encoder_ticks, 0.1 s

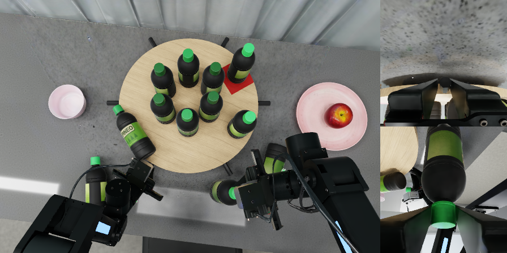R joints 5 100 70 -68 -44 -101, 266 -106 247, -18 68 -71, -97 -23 2, 29. L joints -14 131 23 61 11 12, 324 139 29, 62 -35 -71, 49 87 0, 19. Camera 314 1 853, 18 1 -98, 0 -100 -1
2108,3188,2844,1270,1548,901,29,1888,3536,2314,2743,2172,2185,19

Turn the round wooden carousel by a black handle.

2108,3188,2844,1270,1548,901,18,1888,3537,2314,2737,2170,2186,19
